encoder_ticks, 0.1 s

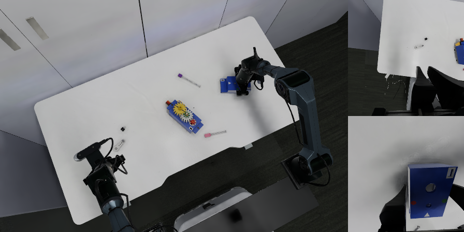R joints -3 144 -91 0 40 112, 424 -322 25, -3 -1 -100, -91 41 2, 91. L joints 8 80 -48 1 42 -1, 298 351 271, 30 5 -95, 15 -99 0, 20. Camera 132 192 1229, 23 -13 -96, -43 -90 2
2017,3691,1015,2047,2508,3328,91,2136,2964,1500,2055,2525,2040,20

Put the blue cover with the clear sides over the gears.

2022,3693,1013,2047,2495,3327,92,2136,2964,1500,2055,2525,2040,19
